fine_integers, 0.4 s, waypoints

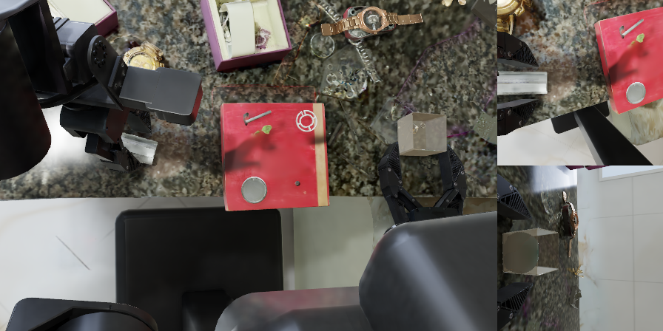R 238 -238 20, 97 -4 -22, -4 -100 0, 85. L 230 206 22, -24 -28 -93, -95 26 17, 47. Camera 150 194 693, 8 -22 -97, -2 -98 22
23824,-23827,2000,24323,-513,19462,8527,22990,20610,2223,17052,-21729,1048,4652

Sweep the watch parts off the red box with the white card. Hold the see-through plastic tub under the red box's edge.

23852,-23975,1959,24345,-668,19387,4226,22962,20611,2111,17116,-21671,1066,0
